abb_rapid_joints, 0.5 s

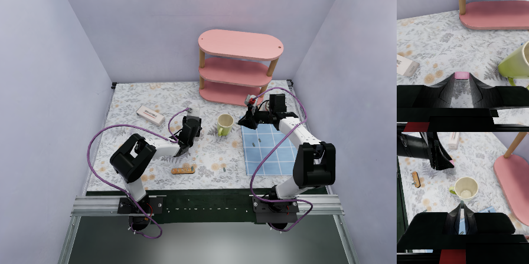R joints 2 89 60 -20 -56 -40, 354 -163 150, 33 84 -43, 92 -39 -5, 6. L joints -42 101 47 27 -30 -12, 388 66 74, 91 -14 -39, -17 -99 -4, 36. Camera -177 29 949, 51 1 -86, 0 -100 -1
T_ROB_R: MoveAbsJ [2.3,89.0,59.9,-20.5,-56.1,-40.4], vmax, fine, tool0;
T_ROB_R: g_MoveTo 6.4;
T_ROB_L: MoveAbsJ [-41.5,101.1,47.5,26.6,-30.0,-11.9], vmax, fine, tool0;
T_ROB_L: g_MoveTo 36.1;

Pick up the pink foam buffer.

T_ROB_R: MoveAbsJ [12.3,89.8,66.5,-28.6,-56.5,-43.9], vmax, fine, tool0;
T_ROB_R: g_MoveTo 2.4;
T_ROB_L: MoveAbsJ [-32.6,87.9,43.5,24.1,2.0,1.4], vmax, fine, tool0;
T_ROB_L: g_MoveTo 26.0;
